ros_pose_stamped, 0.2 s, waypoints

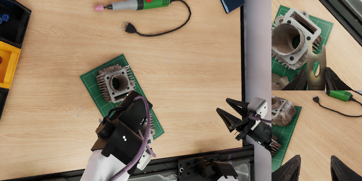R 255 -253 220, 60 48 -64, 63 -78 1, 41. L 168 46 137, -30 -37 -88, -75 66 -3, 23. Camera 306 207 714, 0 -33 -94, -2 -94 33
right_pose: {position: {x: 0.2547, y: -0.2530, z: 0.2200}, orientation: {x: -0.852, y: -0.306, z: -0.402, w: 0.136}}
right_gripper: {position: 0.0414}
left_pose: {position: {x: 0.1682, y: 0.0457, z: 0.1373}, orientation: {x: 0.397, y: -0.884, z: 0.113, w: 0.218}}
left_gripper: {position: 0.0232}

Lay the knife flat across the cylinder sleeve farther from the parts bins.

right_pose: {position: {x: 0.2547, y: -0.2528, z: 0.2199}, orientation: {x: -0.853, y: -0.306, z: -0.401, w: 0.137}}
right_gripper: {position: 0.0422}
left_pose: {position: {x: 0.1669, y: 0.0154, z: 0.1383}, orientation: {x: 0.415, y: -0.872, z: 0.107, w: 0.237}}
left_gripper: {position: 0.0172}
